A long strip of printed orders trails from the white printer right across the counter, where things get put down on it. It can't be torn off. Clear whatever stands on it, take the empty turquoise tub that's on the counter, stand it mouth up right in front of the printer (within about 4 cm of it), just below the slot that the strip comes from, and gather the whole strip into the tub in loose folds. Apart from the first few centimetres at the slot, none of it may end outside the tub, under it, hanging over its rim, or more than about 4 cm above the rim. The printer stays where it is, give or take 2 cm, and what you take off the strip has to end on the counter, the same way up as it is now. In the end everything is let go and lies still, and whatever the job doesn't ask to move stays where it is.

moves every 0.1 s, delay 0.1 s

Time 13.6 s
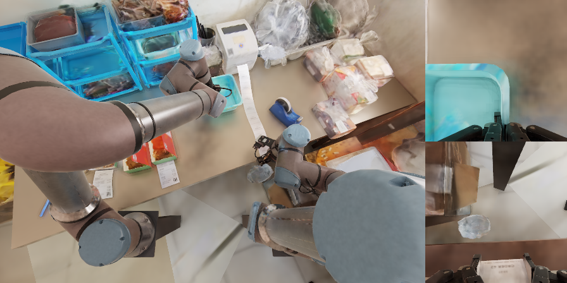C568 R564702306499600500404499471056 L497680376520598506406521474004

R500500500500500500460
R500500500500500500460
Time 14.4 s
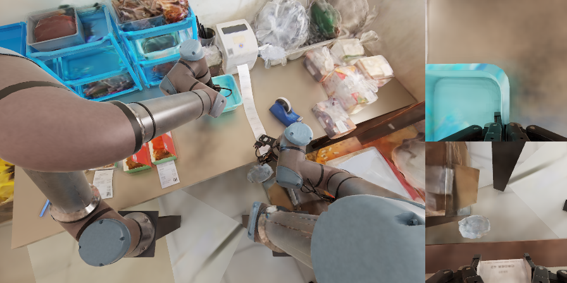C568 R564697306499600499404499471056 L497680376520598506406521474004

R499416510
R498406513
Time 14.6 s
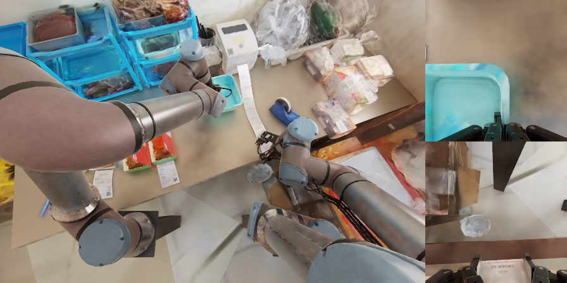C568 R564690307499600499404499471056 L497680376520598506406521474004

R497400517
R496395519
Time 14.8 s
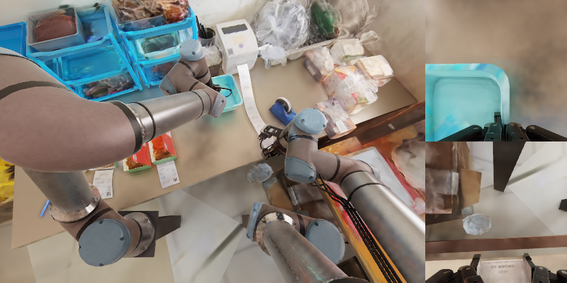C568 R564679308499600499404499471056 L497680376520598506406521474004

R495394523
R494393527
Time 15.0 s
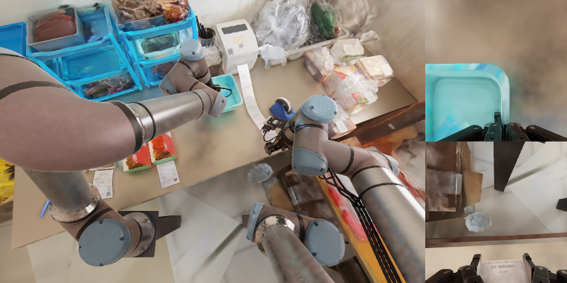C568 R564667311499600499404499471056 L497680376520598506406521474004

R493395531
R493397534
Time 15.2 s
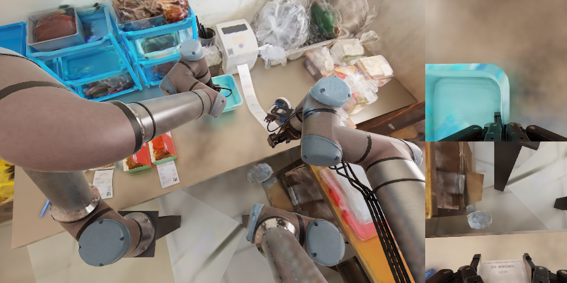C568 R563654314499600499404499471056 L497680376520598506406521474004

R492400539
R491402543
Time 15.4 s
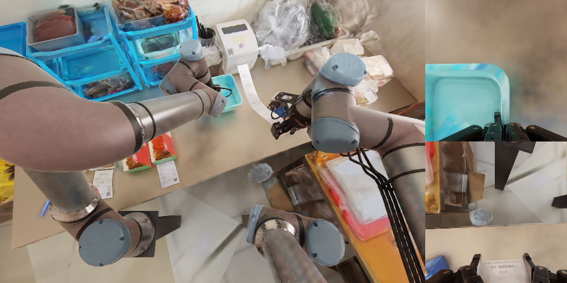C568 R563642318499600500404499471056 L497680376520598506406521474004

R489405549
R488407554
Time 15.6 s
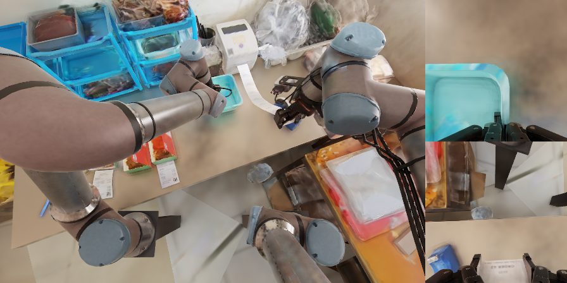C568 R562630323499600500404499471056 L497680376520598506406521474004

R487410559
R486413563
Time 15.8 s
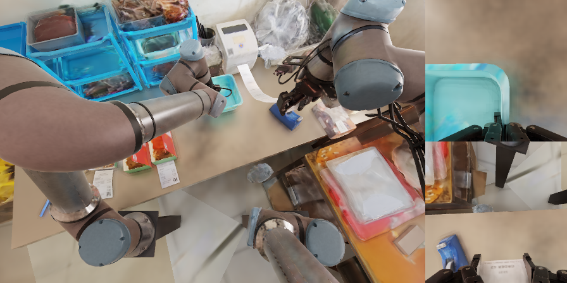C568 R561619330499600500404499471056 L497680376520598506406521474004

R485417568
R483421572
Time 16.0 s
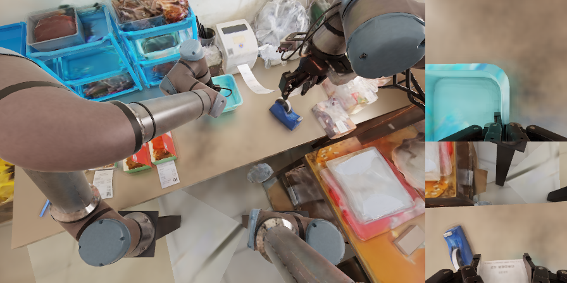C568 R559609337499600500404499471056 L497680376520598506406521474004

R483428572
R483433571
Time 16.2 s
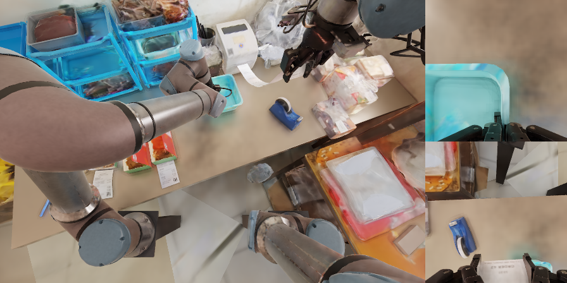C568 R558599346499600500404499471056 L497680376520598506406521474004

R486447559
R488458547
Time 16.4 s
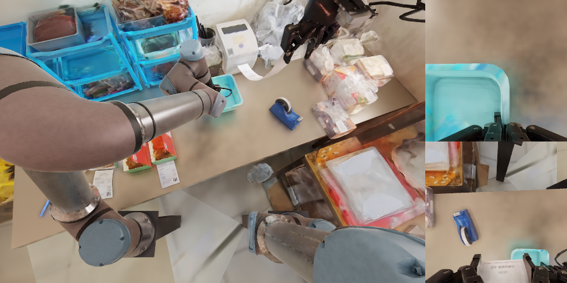C568 R556591355499600500404499471056 L497680376520598506406521474004

R492473531
R494483518
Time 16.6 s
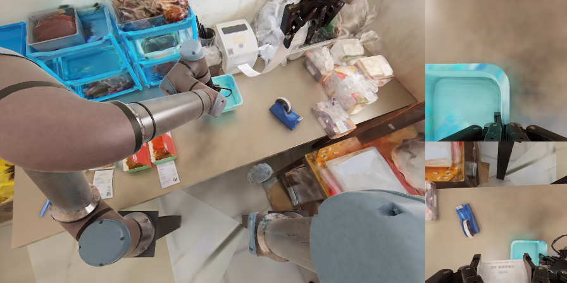C568 R555586361499600500404499471056 L497680376520598506406521474004

R496491509
R498495504
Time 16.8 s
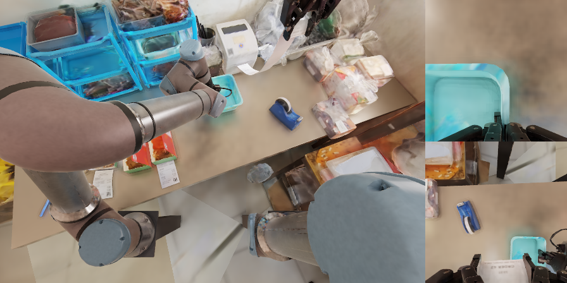C568 R554583364499600500404499471056 L497680376520598506406521474004

R498497502
R499498501
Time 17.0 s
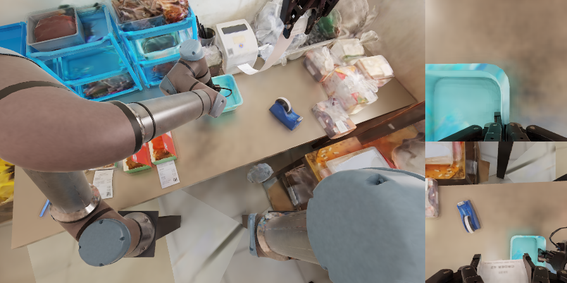C568 R554583364499600500404499471056 L497680376520598506406521474004

hold
hold
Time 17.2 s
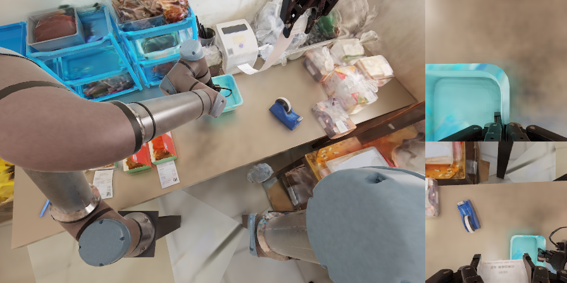C568 R554582365499600500404499471056 L497680376520598506406521474004

hold
hold
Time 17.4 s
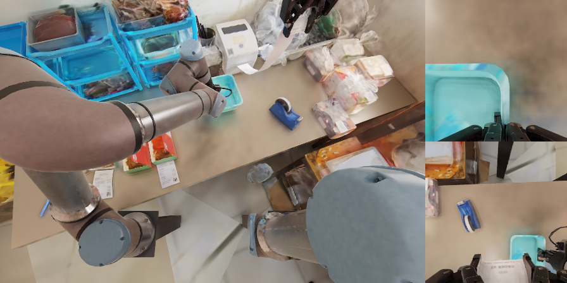C568 R553582365499600500404499471056 L497680376520598506406521474004

hold
L507501503
L515502506
L534503513
L550505519
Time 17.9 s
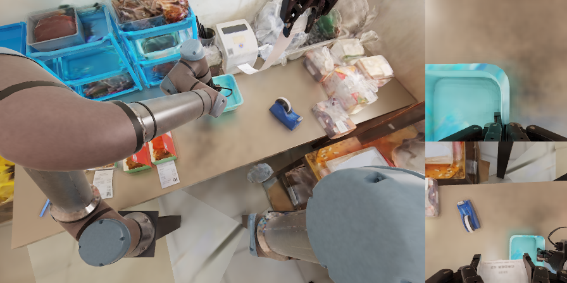C568 R553582365499600500404499471056 L498680376520598506406521474004

L563506524
L572507526
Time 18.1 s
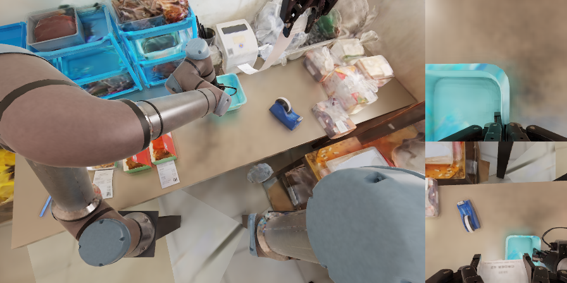C568 R553582365499600500404499471056 L502680378520598506406521474004

L573507529
L572508531
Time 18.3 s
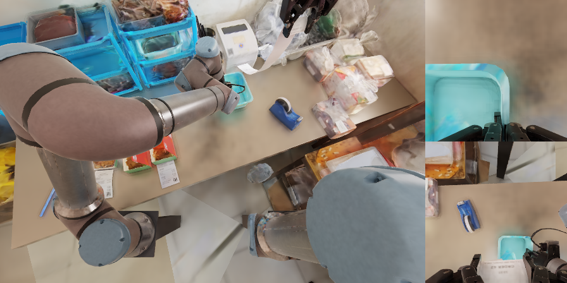C568 R553582365499600500404499471056 L512681382520598506406521474004

L558508533
L545508534
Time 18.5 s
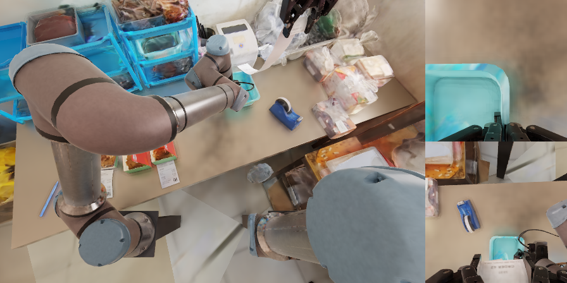C568 R553582365499600500404499471056 L521682385520598506406521474004

L530509530
L519510526
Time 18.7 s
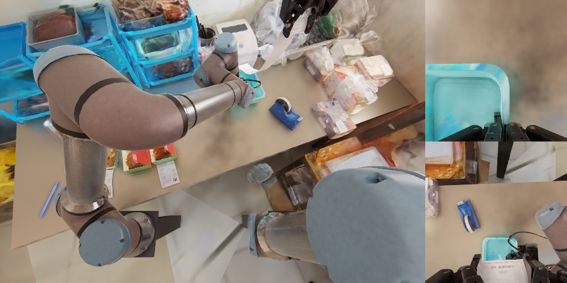C568 R553582364499600500404499471056 L526683388520598506406521474004

L511509518
L506508511
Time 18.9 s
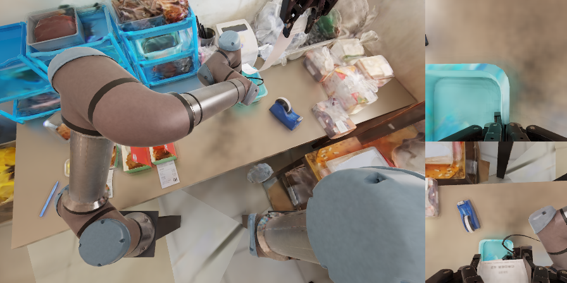C568 R553582364499600500404499471056 L530684392520598506406521474004

R498504506 L503506507499499500528
R497508512 L501504503499499500528
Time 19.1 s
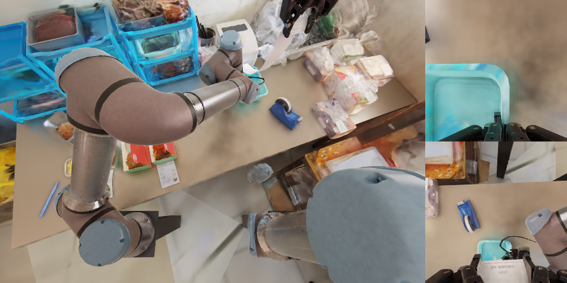C568 R553582364499600500404499471056 L530685394520598506406521474004

R492519530 L500502502500499500528
R487530547500501499490 L500501501500499500528
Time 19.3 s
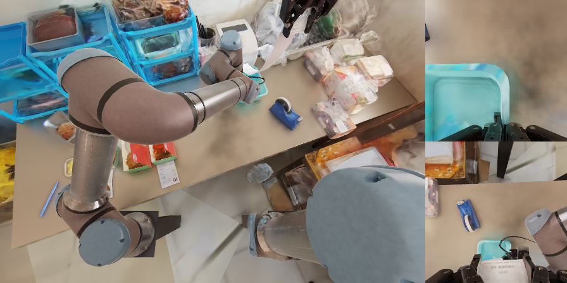C568 R553583365499600500404499471056 L531686394520598506406521473009

R484539561 L497491500500500500517
R482546569 L496482499
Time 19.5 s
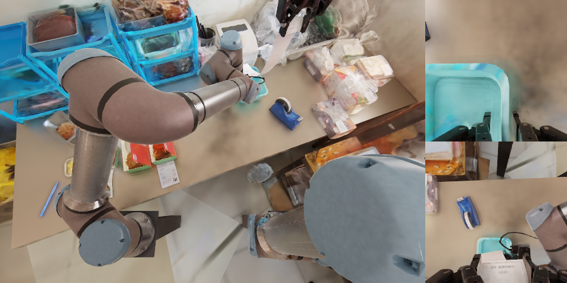C568 R552586370499600500404499471056 L531686394520598506406521473030

R482550567 L484460495502498496540
R484552561500501499490 L474439491504497491540
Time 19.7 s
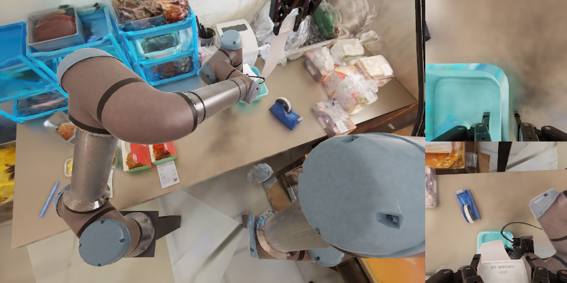C568 R550591378500600500404500471056 L530684394520598506406521473032

R485552555501501500490 L456430483509493480540
R487552550 L442426478514490470540
